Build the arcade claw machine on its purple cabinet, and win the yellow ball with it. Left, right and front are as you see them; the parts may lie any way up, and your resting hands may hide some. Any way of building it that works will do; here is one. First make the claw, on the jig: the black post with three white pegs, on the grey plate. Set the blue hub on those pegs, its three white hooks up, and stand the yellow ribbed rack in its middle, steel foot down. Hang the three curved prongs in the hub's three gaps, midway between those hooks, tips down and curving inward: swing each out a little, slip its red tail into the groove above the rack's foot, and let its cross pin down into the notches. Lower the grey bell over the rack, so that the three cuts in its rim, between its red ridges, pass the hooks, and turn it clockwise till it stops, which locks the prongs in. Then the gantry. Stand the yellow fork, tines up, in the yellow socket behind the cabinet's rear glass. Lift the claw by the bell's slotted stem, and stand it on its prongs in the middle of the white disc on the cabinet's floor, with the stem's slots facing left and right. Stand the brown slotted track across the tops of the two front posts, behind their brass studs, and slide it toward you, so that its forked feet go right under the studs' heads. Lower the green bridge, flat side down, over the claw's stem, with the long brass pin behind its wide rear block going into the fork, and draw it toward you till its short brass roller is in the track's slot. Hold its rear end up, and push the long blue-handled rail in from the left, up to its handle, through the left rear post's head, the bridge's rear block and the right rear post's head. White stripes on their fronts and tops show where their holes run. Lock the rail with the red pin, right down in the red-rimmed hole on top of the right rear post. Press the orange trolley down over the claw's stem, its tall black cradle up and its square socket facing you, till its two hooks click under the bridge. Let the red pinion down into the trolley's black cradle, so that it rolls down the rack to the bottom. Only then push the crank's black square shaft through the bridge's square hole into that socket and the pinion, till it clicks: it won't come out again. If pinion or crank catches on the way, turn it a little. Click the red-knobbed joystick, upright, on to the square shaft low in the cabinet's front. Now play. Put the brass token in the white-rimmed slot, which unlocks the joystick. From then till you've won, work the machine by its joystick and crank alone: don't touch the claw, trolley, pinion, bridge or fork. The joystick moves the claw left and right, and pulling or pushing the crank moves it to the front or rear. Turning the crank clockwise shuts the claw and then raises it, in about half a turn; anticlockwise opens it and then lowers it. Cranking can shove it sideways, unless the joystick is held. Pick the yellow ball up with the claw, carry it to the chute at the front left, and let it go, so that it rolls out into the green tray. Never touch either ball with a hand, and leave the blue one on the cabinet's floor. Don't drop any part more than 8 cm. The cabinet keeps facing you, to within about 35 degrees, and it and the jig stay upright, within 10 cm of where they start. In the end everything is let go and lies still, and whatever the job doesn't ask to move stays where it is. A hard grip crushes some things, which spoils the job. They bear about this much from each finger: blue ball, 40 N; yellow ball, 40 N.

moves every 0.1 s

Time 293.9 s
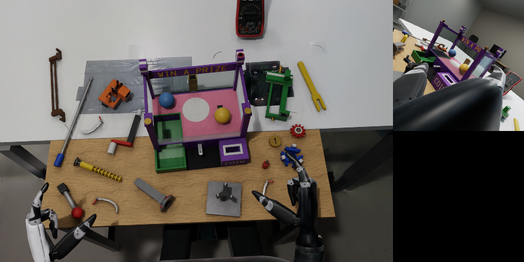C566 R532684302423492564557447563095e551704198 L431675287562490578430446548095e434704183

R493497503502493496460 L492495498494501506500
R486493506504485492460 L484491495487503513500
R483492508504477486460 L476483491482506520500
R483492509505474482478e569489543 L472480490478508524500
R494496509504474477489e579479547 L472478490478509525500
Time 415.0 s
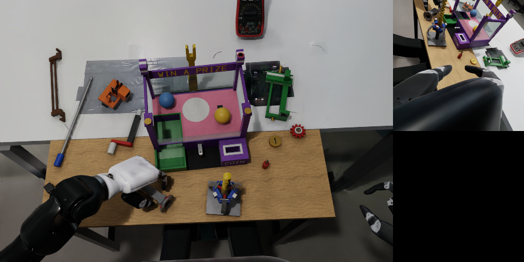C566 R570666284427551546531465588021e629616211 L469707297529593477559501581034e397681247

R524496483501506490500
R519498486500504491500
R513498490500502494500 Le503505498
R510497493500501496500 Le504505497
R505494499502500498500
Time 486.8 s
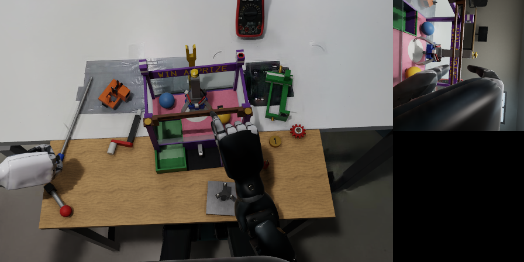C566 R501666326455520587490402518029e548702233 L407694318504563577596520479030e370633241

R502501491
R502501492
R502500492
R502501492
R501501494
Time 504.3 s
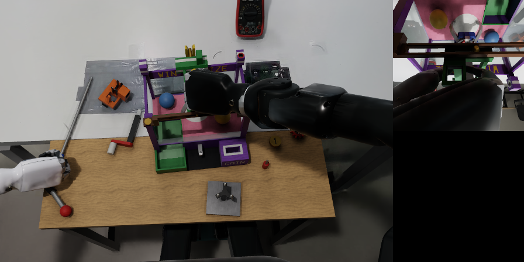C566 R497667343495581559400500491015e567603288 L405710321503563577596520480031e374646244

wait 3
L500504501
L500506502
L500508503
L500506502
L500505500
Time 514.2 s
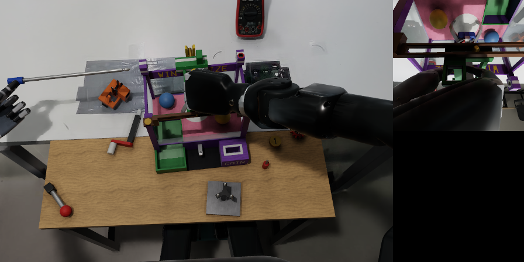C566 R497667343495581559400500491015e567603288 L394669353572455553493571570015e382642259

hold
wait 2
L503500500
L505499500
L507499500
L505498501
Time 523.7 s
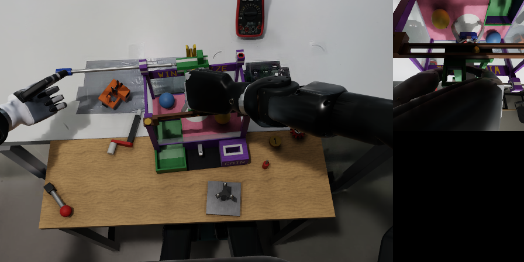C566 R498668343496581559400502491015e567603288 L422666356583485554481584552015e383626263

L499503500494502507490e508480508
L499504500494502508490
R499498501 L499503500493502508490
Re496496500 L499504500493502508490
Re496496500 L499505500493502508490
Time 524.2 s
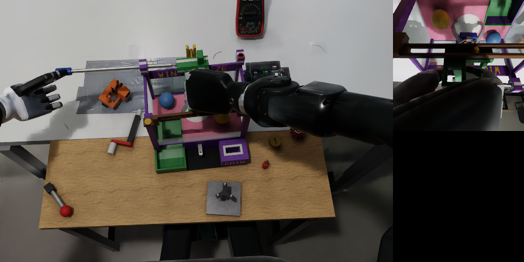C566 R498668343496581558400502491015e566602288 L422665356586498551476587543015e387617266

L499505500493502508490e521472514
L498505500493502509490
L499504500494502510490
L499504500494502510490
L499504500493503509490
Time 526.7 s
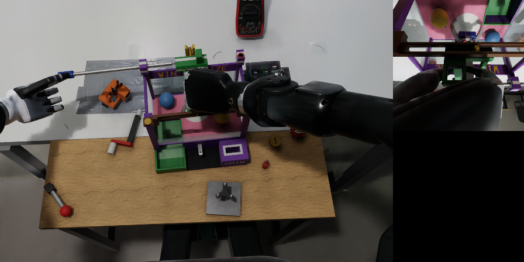C566 R497667343496581559400502491015e566602288 L422668356586500551474586544016e395609272

R501500499 L498498500498500502490
R502499499 L498498501496501504490
R502499499 L498497501494501505490
L497498501494502506490e501497500
L497499501494502507490e501498500
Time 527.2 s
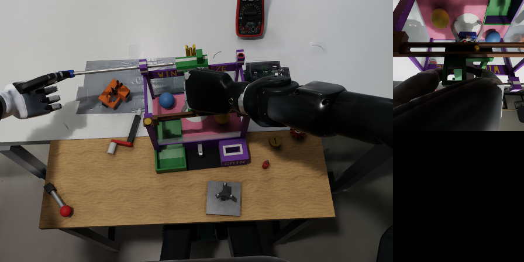C566 R498667343496581559400502491015e566602288 L423667356587507548471588538016e397607273

L495500501495501506490
L496500501495501506490
L496501500494502508490
L496502499498501508490
L495503499499499504490
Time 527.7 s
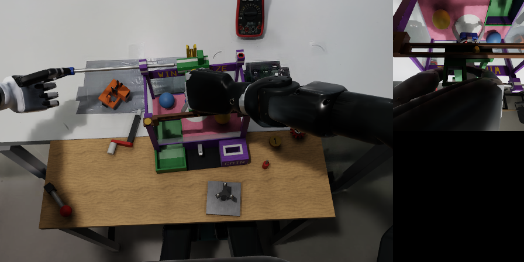C566 R498667343496581558400502491015e566602287 L423665356588515546467588534016e404603276

L494505498499499503490
L494505498499499503490
L495505498
L495504499
L495504499
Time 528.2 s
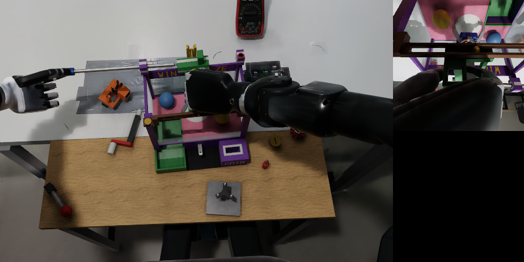C566 R498667343497581559400502491015e566602287 L423666356587517546466588534016e404602276

L495503499
L496503499
L497502499
L498502499
L498502500
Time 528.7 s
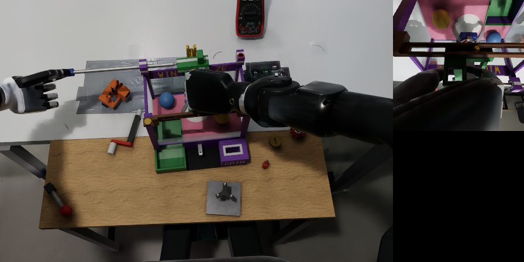C566 R498667343496581559400502491015e566601287 L423666356587518546465588533016e404603276

L497502499503499497490
L496503499506498494490
L497502498507497491490
L500498500508497490490e475515488
R501502500 L503494501509497489490e474517487
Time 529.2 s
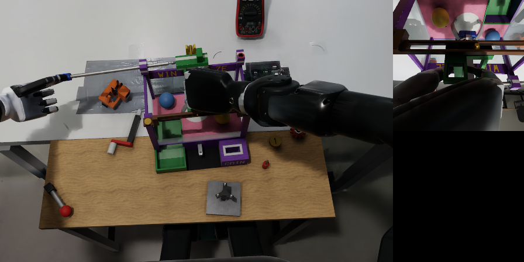C566 R498666343496581559400502490015e566601287 L420669355586509550468586540017e398607273

R501503500 L503491502509497487490
R501503500 L503491502509498488490
R501503500 L503491502510498488490
R501502500 L501490501510497488490e483518490
R501502500 L501490501510497488490e483519490
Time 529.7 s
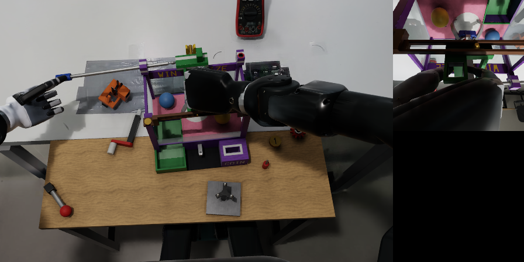C566 R498666343496581559400502490015e566601287 L420670355584490553477583551017e392614270

R501502500 L500490502510497488490
R501502500 L500491501509497488490
R501502500 L499491501509498488490
R501502500 L499490501509498489490
R501502499 L500491502509497490490
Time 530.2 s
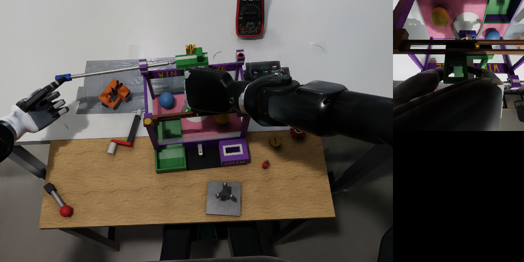C566 R498666343496581559400502491015e566601287 L420670355580474553485579560016e389621268

R501502499 L500491503508497491490
R500502499 L500491503507498491490e494517494
R501502499 L499490503507498491490e493518494
L500490502508497491490
L502490502508498492490
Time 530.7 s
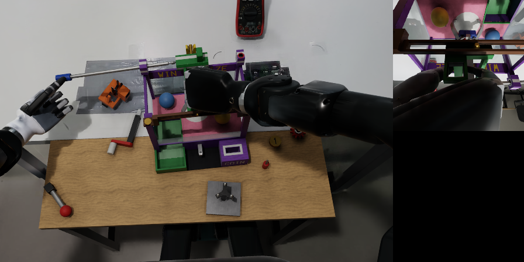C566 R498666343496581559400501491015e566601287 L420670355575461554490573567015e387629267

L504489502505499494490
L506488503503500495490
L508488503502500496490
L510487503503500496490e498504498
L511487503503500496490e497505497
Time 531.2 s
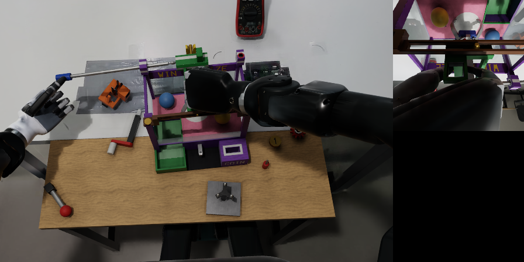C566 R498666343496581559400501491015e566601287 L420670355573460555488572568015e387631266

L512488502502501496490
L500500500500500500490
hold
L502497501
L502497501
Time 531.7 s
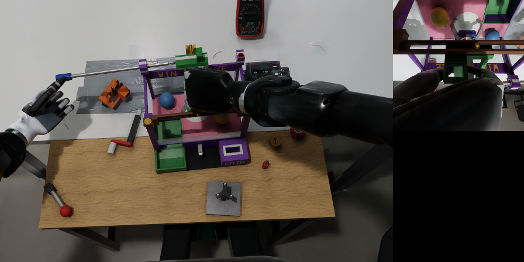C566 R498666343496581559400501491015e566601287 L420670355573461555487572568015e386631265

L502497501
R500500500 L502497500498501500490
R500499500 L503497500495502502490
L502497501494502503490
L502496501494502503490
L502497501494502504490
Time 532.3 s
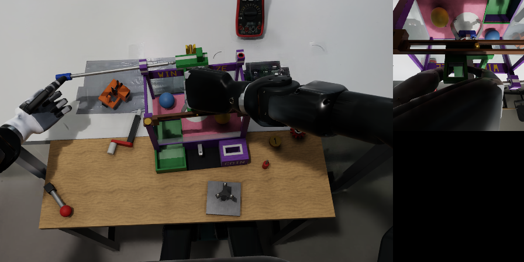C566 R498666343496581559400501491015e566601287 L420670355577470556484576563015e386627266

L503496501494502504490
L502496501494502504490
L502496501494502504490
L502496501494503504490
L503496501494503504490
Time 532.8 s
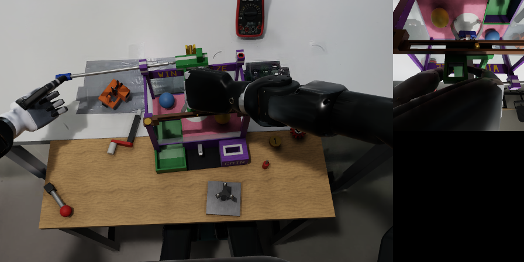C566 R498666343496581559400502490015e566601287 L420670355581483556479581554016e387621266

L504496501494503504490
L505496501494502504490
L505496501494502504490
L505496502494503504490
L505496502494503504490
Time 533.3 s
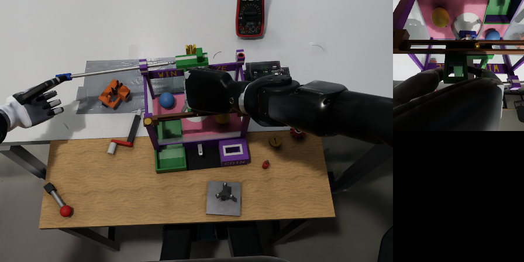C566 R498666343496581559400502490015e566601287 L420670355583495555475585546016e388617267

L505496502495503505490
L505495502495503505490
L505495502494503504490
L506495502494503504490
L505496502495503504490e516485510
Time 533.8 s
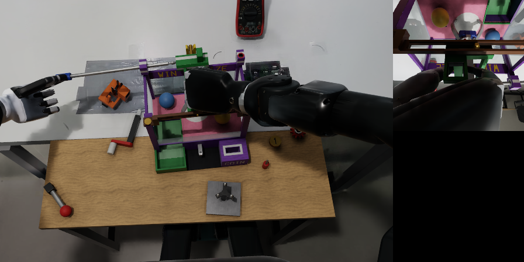C566 R498666343496581559400502491015e566601287 L420670355585509552468587537017e392612270

L506496502495503505490e521482512
L506495501494503505490
L506495501494503504490
L506495501495504506490
L506496501499503505490
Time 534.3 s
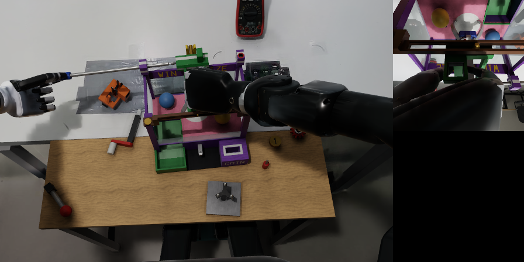C566 R498666343496581559400502491015e566601287 L420669356585521548462587531018e404603276

L506498500
L506500499
L506499499
L506499499
L506499500
L506499500
L505499500
L505499500
L505499499503500496490
L505500499506499493490
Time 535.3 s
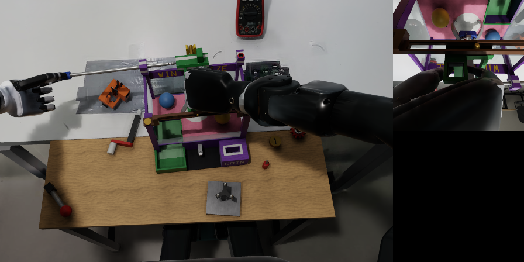C566 R498666343496581559400502491015e566601287 L420669355585520549461586533018e403603276

L505499499507498490490
L504496500507498489490e476514488
L504494500508498489490e473517487
L504494500509498488490
L503493500509498488490
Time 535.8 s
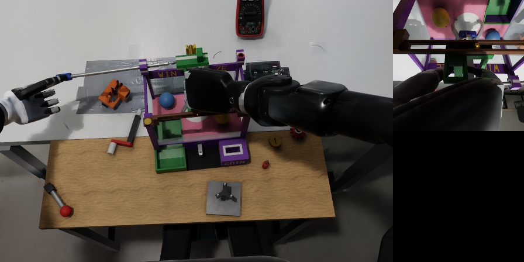C566 R498666343496581559400502491015e566601287 L420670355585504553470585543017e395609272

L504493500508499488490
L504492501508499488490e485517492
L504492501509498489490e485518491
L503492501509498489490
L503491501509498489490
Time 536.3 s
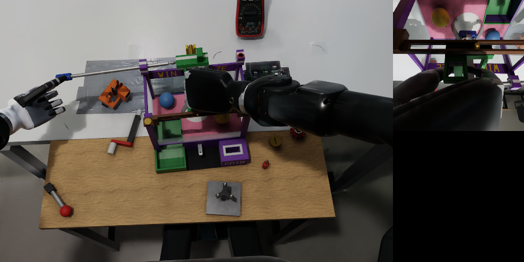C566 R498666343496581559400502491015e566601287 L420670355583487555478582553017e390616269

L503490501509498489490
L503490501509498489490
L503490501508499490490
L503489501508499490490
L503489502508499491490e494516495
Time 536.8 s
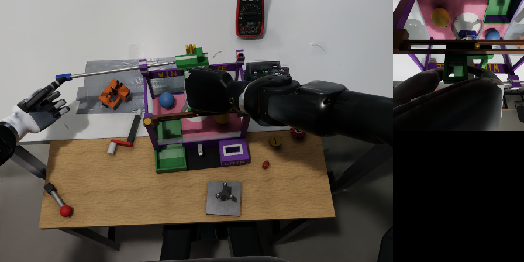C566 R498666343496581559400502491015e566601287 L420670355579472555485578561016e388623268

L503489502508499491490e494517495
L502490502508499491490
L502488502509499490490
L505488502508499491490
L506490502506499493490
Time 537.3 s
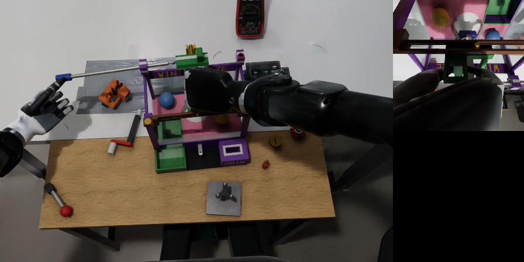C566 R498666343496581559400502491015e566601287 L420670355575460554490573568015e387630267

L508488503504500495490
L510487503503501495490e498506497
L512486503503501496490e498506497
L515486502503502495490
L517488502502502496490
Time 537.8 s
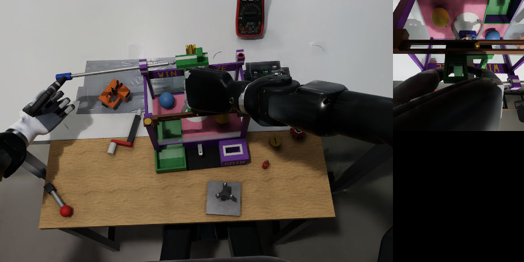C566 R498666343496581559400502491015e566601287 L420670355573459555488572568015e386632266

L500500500500500500490
hold
L502496501
L503495501
L503495501
R500499499 L502495501498501500490
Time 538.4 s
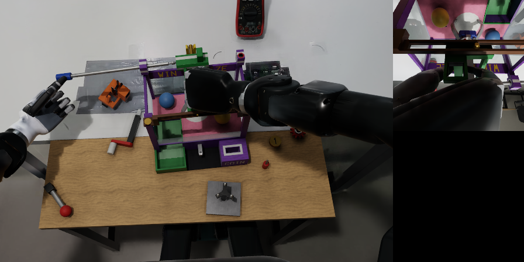C566 R498666343496581559400502491015e566601287 L420670356573460555488572568015e386631266

R499497499 L502495501496502502490
R499497499 L501494501495502504490
R499497499 L502494501494502504490
R499497500 L502494501494502503490
R500497500 L502494501495503504490
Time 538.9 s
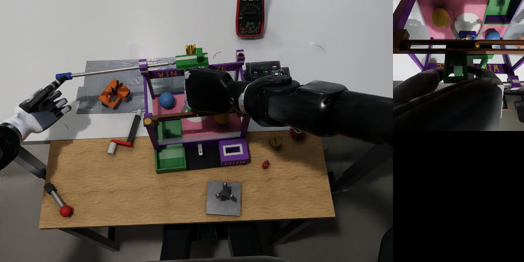C566 R498666343496581559400502491015e566601287 L420670355578472557484578561015e386626266

R499497500 L501494501495503504490
R499497500 L501494502495502504490
R499498500 L501493502495502504490
R499498499 L502493502495502504490
R499498499 L502493502495502504490
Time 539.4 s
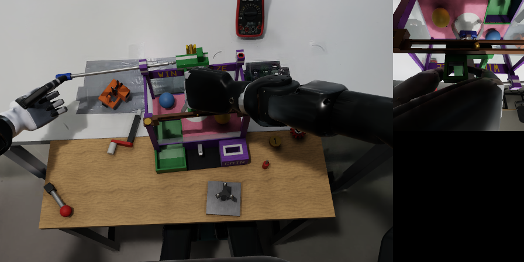C566 R498666343497581559400502491015e566601287 L420670355581485556479582553016e387620266

R499498500 L503494503495503504490
L503494503495503505490
L504493502495502505490
L504493502495502504490
L504493502495503504490
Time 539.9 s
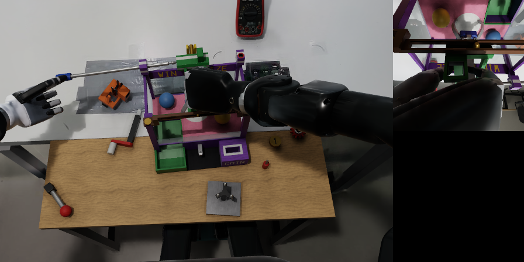C566 R498666343497581559400502491015e566601287 L420670355584498554474586544016e389615268

L504494503495503504490
L504493503495502504490
L504494503495502505490
L504495502495503505490e516484510
R501503500 L504495502495503505490e521482512
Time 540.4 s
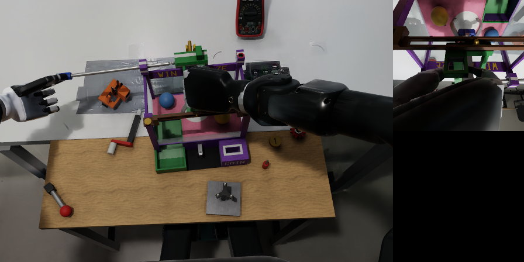C566 R497665343496581559400502490015e566600287 L420669355586511551468588536017e394610271

R501503500 L504495502494503505490
R502503500 L504494502494503504490
R501503500 L504494502495503506490
R501502500 L504496501499502505490
R501502500 L503498500
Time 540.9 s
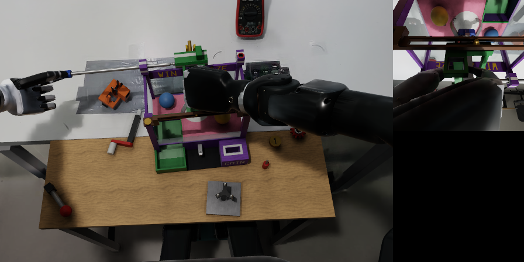C566 R497665343496581559400502490015e566600287 L421668356586520548462587531017e404602276

R501502500 L502500499
R501502500 L503500499
R501502500 L502500499
R502502500 L502500500
R502502500 L502500500
Re497497500 L502500500
Re497496500 L502500500
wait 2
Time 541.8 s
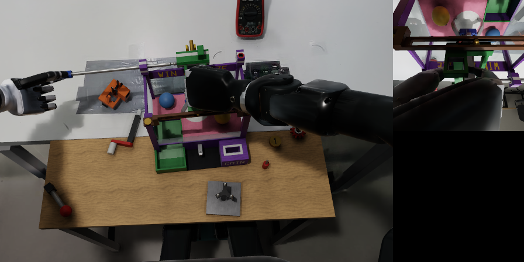C566 R498665343496581559400501491015e566600287 L421668356586520547462587531017e404603276

hold
L500500499503499497490
L500500499506498494490
L499499499508498491490
L499496500509497491490e474514487
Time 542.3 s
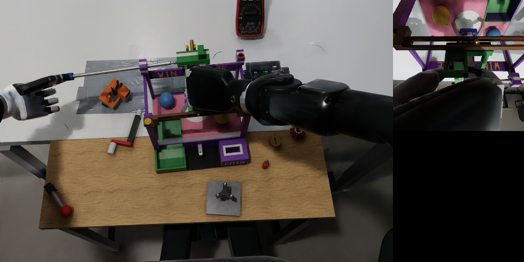C566 R498665343496581559400502491015e566599287 L421669355586513549466587537017e401605275

L499494501509497490490e472516486
L498493501508496489490
L497493502509497490490
L498493502509497490490e483516490
L497493502509496490490e483517490
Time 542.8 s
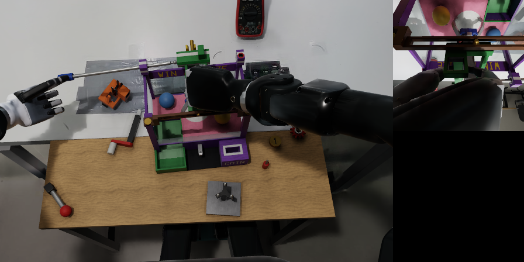C566 R498665343496581559400501491015e566599287 L421669355585497552475585546017e393611271

L495493502509496491490
L497492502510497491490
L496491502510496491490
L495491502509496491490
L495491502509497491490
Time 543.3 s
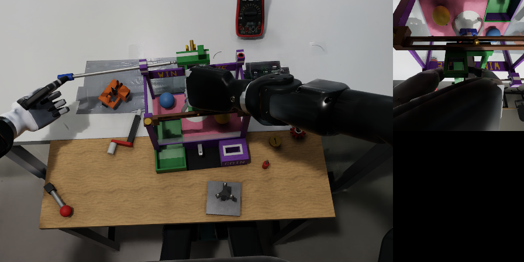C566 R498665343496581559400501491015e566599287 L421669355582480554483581556016e390618269

L495491503509497491490
L495491503508496492490e492517494
L495491504508496493490e492516494
L495492503507496493490
L496491503508497493490
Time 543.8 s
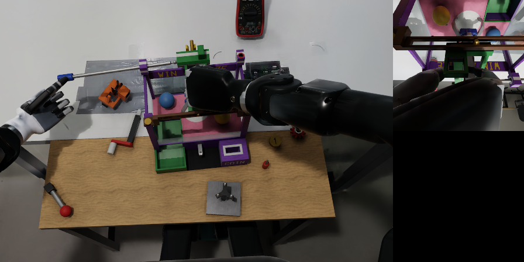C566 R498665343496581559400501491015e566599287 L421669355577465553490576565016e387626267

L496490504509497492490
L497490504507497494490
L498491504505497496490
L500489504504497497490e495508495
L501488505503498497490e495506495
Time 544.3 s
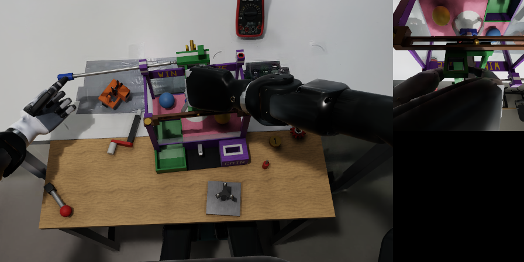C566 R498665343496581559400501491015e566599287 L421670355574458553491572569015e387631267

L503488504503499497490
L506488504503499498490
L509488504503499498490
L511489503502500498490
L513489503502501498490
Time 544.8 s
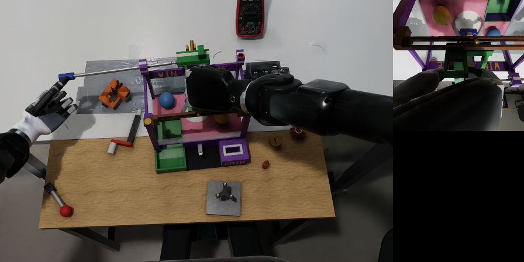C566 R498665343496581559400502491015e566599287 L422670355573459555489572569015e387632266

L515488503502501497490e500505499
L500500500500500500490
L500500500500500500490
L501497501
L501495502
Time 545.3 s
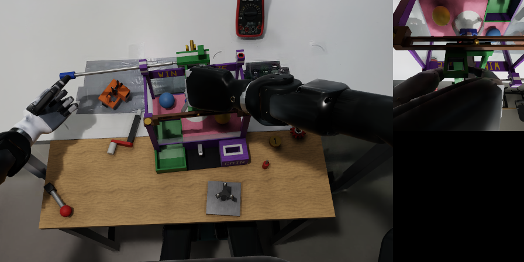C566 R498665343496581559400502491015e566599287 L422670356573459555488572569015e386633265

L501494502
L500492502
L499489502502501498490
L499489502502501498490
L499488503503501497490
L499486503503501497490
L500485503503501497490
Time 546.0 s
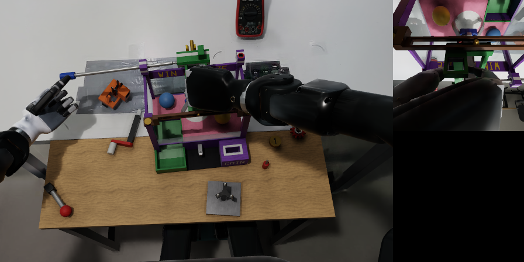C566 R498665343496581559400502491015e566599287 L422670356574459554490572568015e386633265

L500485503503501497490e497503497
L503485503504501497490e498504497
L506484504504500496490
L504485504503499497490
L504486504503499498490
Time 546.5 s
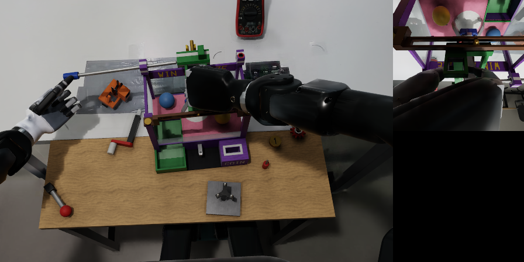C566 R498665343496581559400502491015e566599287 L425669356574458552493572569015e386635265

L504486504503499498490
L506486504503499498490
L506487504503499498490e499504499
L507487504503500498490e500505499
L505487504503499497490
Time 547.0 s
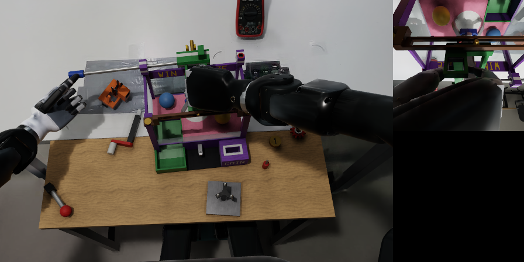C566 R498665343496581559400502491015e566599287 L428669356574458552492572569015e386636265

L505487504503499497490
L504488504503499498490
L504487504503499498490
L504487504503499498490
L505487505503499498490
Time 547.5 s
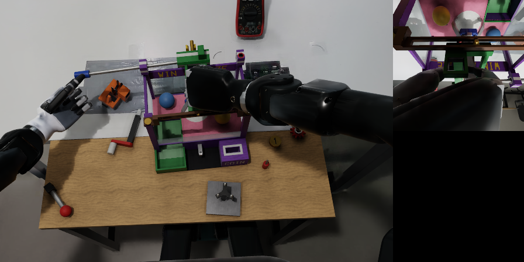C566 R498665343496581559400502491015e566599287 L431669356574457551493572569015e387637266

L503488505503499498490e499505498
L504488504502498498490e499506497
L503488504502498497490
L504488504503499498490
L503488504503499498490
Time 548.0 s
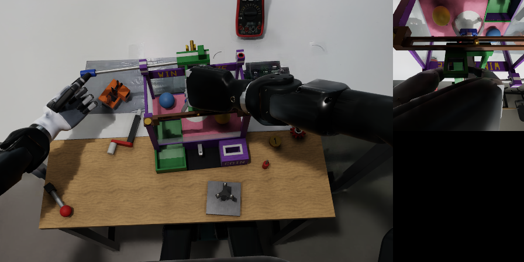C566 R498665343496581559400502491015e566599287 L435669357574457551493572569015e387639266

L503488504503498498490
L504488504502498498490
L505487505502499498490
L503488505503499498490e499506498
L504489505503499499490e500509498
